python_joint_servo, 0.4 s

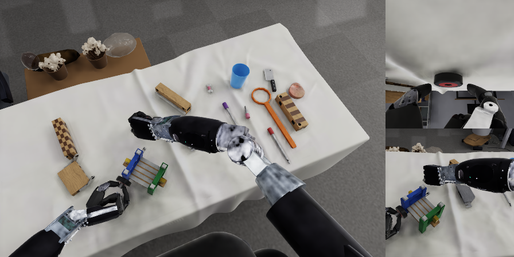R joints -87 -8 104 -33 49 -2 -2, 553 -20 18, 77 -2 -64, 2 100 0, 54, tips 28 3 146, 17 78 143, 2 26 75, -14 30 76, -32 34 79. L joints -50 60 -72 -94 -130 12 34, 367 113 38, 66 -68 -34, -75 -62 -22, 13, tips -15 30 138, -5 67 135, 6 33 70, 22 35 69, 39 39 69. Camera 125 -7 764, 41 -18 -89, -39 -92 1
right.servo_j([-1.515, -0.140, 1.820, -0.584, 0.852, -0.032, -0.039])
right.gripper.move(0.054)
right.move_thumb(0.028, 0.003, 0.146)
right.move_index(0.017, 0.078, 0.143)
right.move_middle(0.002, 0.026, 0.075)
right.move_ring(-0.014, 0.030, 0.076)
right.move_little(-0.032, 0.034, 0.079)
left.servo_j([-0.880, 1.047, -1.264, -1.638, -2.274, 0.211, 0.590])
left.gripper.move(0.013)
left.move_thumb(-0.015, 0.030, 0.138)
left.move_index(-0.005, 0.067, 0.135)
left.move_middle(0.006, 0.033, 0.070)
left.move_ring(0.022, 0.035, 0.069)
left.move_little(0.039, 0.039, 0.069)

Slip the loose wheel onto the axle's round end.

right.servo_j([-1.500, -0.110, 1.819, -0.526, 0.849, -0.048, -0.053])
right.gripper.move(0.061)
right.move_thumb(0.028, 0.004, 0.146)
right.move_index(0.017, 0.077, 0.143)
left.gripper.move(0.000)
left.move_thumb(-0.015, 0.029, 0.139)
left.move_index(-0.005, 0.067, 0.134)
